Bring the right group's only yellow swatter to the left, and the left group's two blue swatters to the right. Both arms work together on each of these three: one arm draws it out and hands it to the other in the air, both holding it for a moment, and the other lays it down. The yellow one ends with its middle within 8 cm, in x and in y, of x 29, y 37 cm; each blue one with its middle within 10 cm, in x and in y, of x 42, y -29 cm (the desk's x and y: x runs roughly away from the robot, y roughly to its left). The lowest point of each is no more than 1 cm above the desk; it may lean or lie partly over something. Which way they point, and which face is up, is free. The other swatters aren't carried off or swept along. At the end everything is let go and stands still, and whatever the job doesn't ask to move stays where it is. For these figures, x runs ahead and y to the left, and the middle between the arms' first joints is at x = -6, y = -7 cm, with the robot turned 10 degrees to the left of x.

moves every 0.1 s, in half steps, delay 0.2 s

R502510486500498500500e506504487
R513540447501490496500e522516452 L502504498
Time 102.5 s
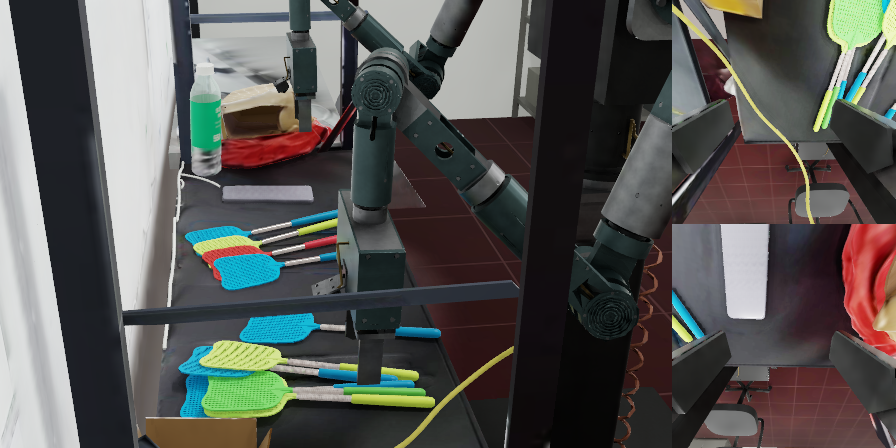C525 R482630649501600498487502599080e545614662 L505627441496600500488499599080e570613444

R525566398501478494500e542524410 L502504498
R538578360501470496500e562526379
R549570335500466498500e574516360
R556552330498464500500e578502359
R552528343498466502500e573488372
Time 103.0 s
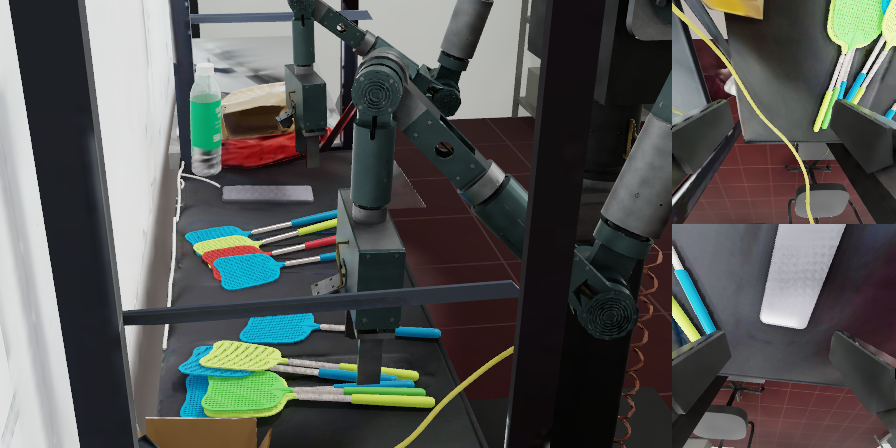C525 R486643626502600500471501596080e552617646 L505627441496600500488499599080e570613444

R542510374498472502500e559482399
R528500421498482502500e536484438
R516500468500494500500e517494478
R507504495
R504504501
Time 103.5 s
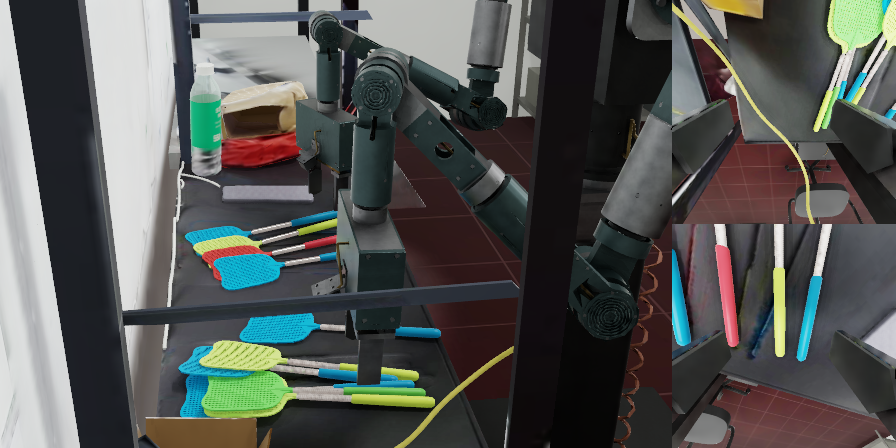C525 R494647595499600499449500586080e566615620 L505627441496600500488499599080e570613444

R504502501
R506502501
R506502501
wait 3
R504512502500500500460
R507522505500500500460
R507518505500500500465e493516541
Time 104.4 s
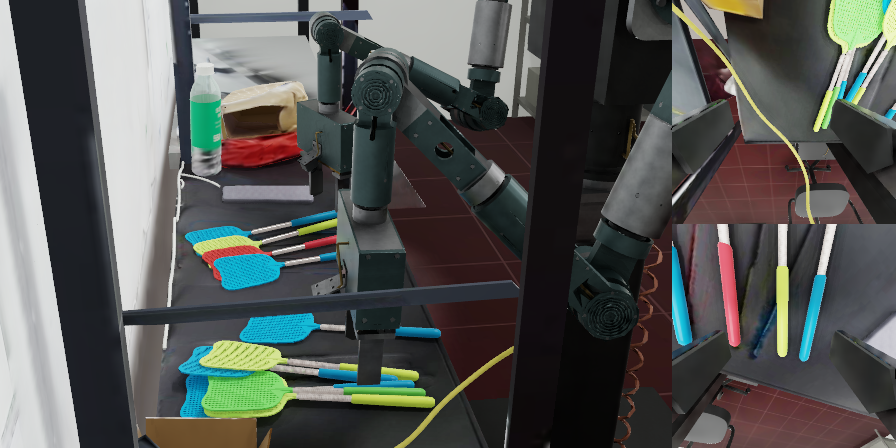C525 R495649595499600500449500586059e567615621 L505627441496600500488499599080e570613444

R505518505500500500479e487518553
R504524513502500500492
R505516507
R507516505e494510535
R507522507e494512544
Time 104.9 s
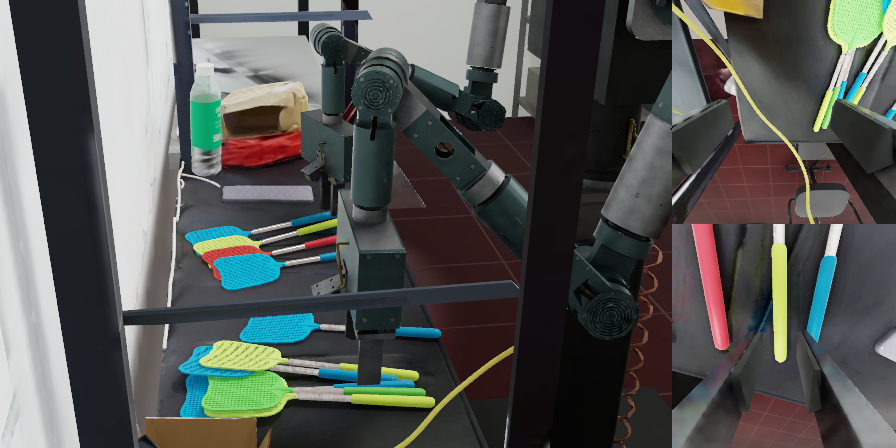C525 R496653596499600500449500586026e567618627 L505627441496600500488499599080e570613444

R503518510
R502514502
R500518500
R502518500e493504527
R502512500e488504531
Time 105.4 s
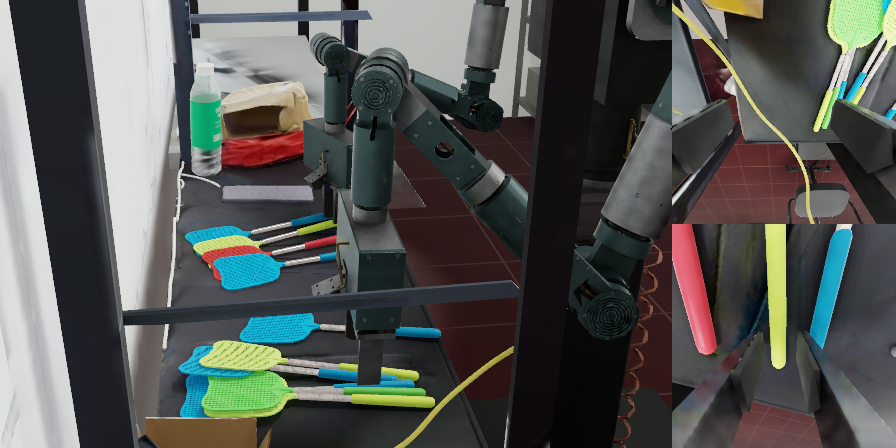C525 R497658597499600499449500586025e567620633 L505627441497600500488499599080e570613444

R497506506502500500475
R500502502500500500475
R500500500500500500489
R500500500500500500489
R500500500500500500489
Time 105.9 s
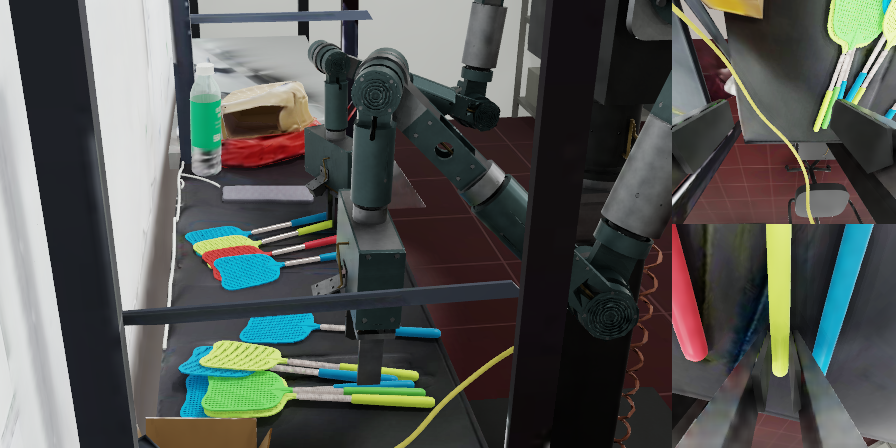C525 R498660597500600500449500586012e567621637 L505627441497600500488499599080e570613444

R507494505511500507490
R513490510525500513490
R517492510521498511490
R519494512511498507490
R518496516509500507490e504506531
R520498519509500505490e502506532
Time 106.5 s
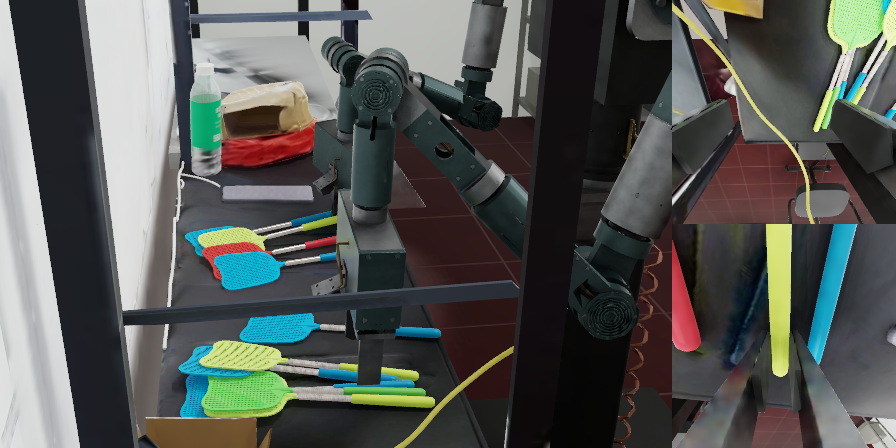C525 R501659600492599513450485585012e568621639 L505627441497600500488499599080e570613444

R520498521506498503490
R520498519
R518498516
R518498518
R518498518
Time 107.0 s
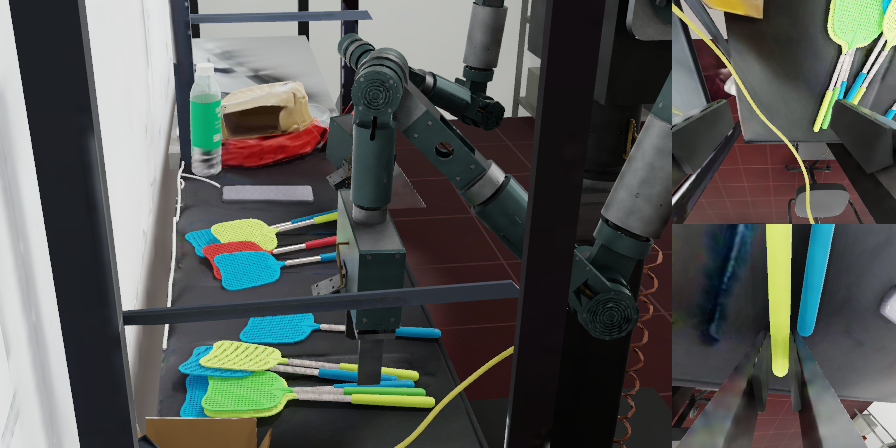C525 R505658604489598517451480585012e570622644 L505627441497600500488499599080e570613444

R516500516e502504529
R518500516e500502532
R518498520
R516498516
R516500516
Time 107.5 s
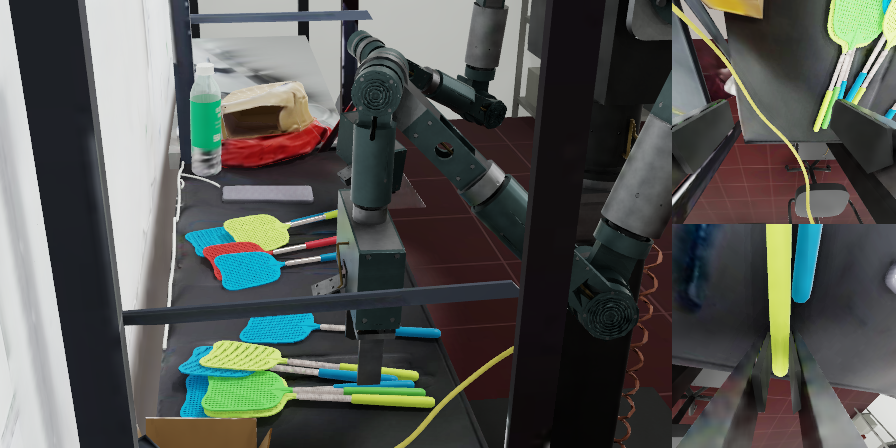C525 R510658609490598517450480584012e572624650 L505627441497600500488499599080e570613444

R518498518
R518498516e502500531
R516498514e496500532
R514496516
R509494511
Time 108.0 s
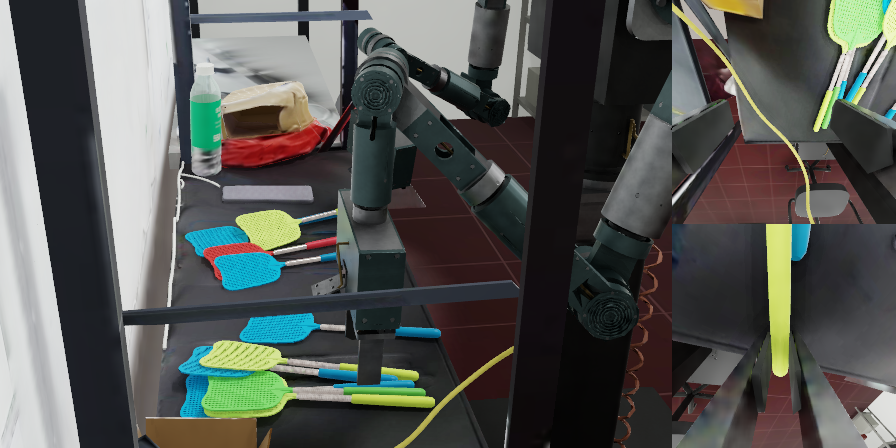C525 R516657613490598517450480584012e574624657 L505627441497600500488499599080e570613444

R509496509
R511496509e468490548
R509496511
R502494512
R503486504
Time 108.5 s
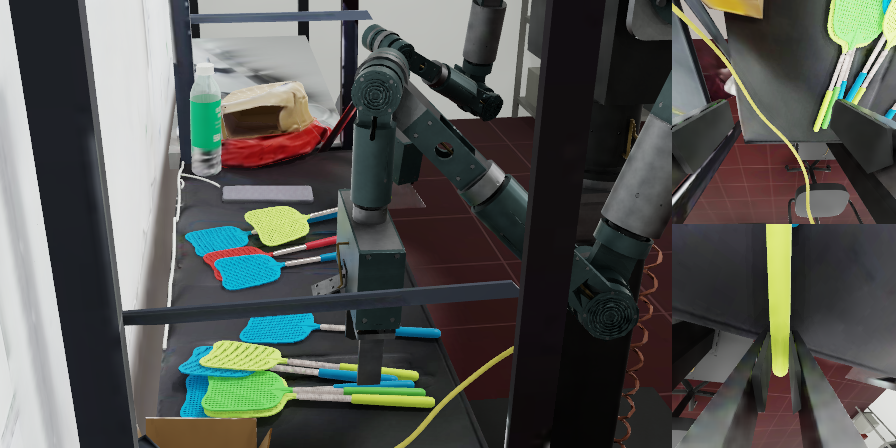C525 R518656616490598517450480585012e570622665 L505627441497600500488499599080e570613444

R500476502
R498472500
R500472500
R500484502e459478521
R496494503
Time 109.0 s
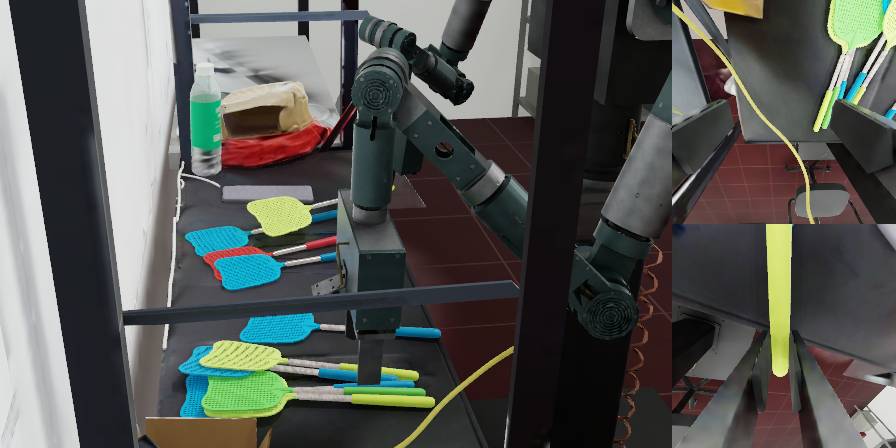C525 R520651616490598517450481585012e559618673 L505627441497600500488499599080e570613444

hold
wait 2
L495500507e498498502
L482502528504500501500e489496507
L466504558506500499500e478490511
L453506587508500499500e467484518
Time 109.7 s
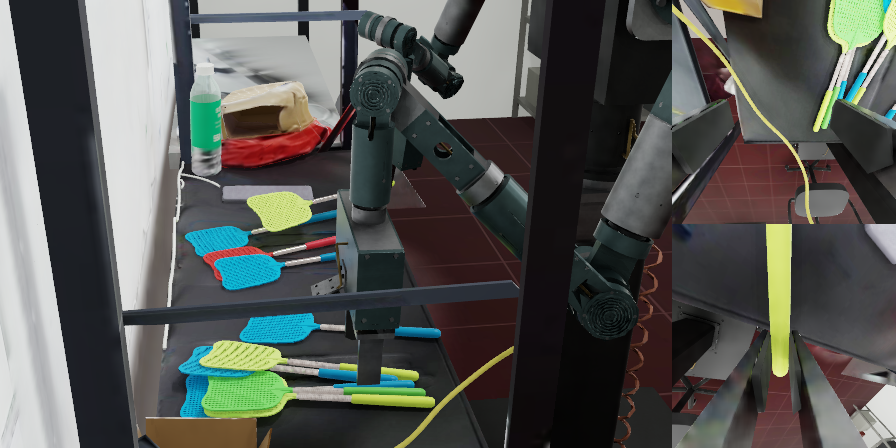C525 R519650616490598517450480584012e554615675 L505627442497600501487499599080e569612445

L444504612510502499500e459480523
L445504632511500495500e452474528
L451502649511498493500e448468532
L460502660509498493500e445464535
L471502664507496491500e445458539
